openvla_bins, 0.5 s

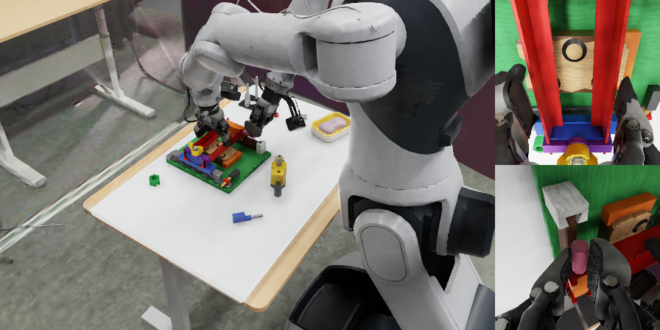R 19 -96 1389, -41 83 38, -51 13 -85, 14. L -92 -78 1357, 10 67 74, 81 38 -45, 76. Camera 883, 0 -77 -64

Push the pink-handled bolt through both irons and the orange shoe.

129 128 130 72 102 158 0 128 128 128 128 128 128 147
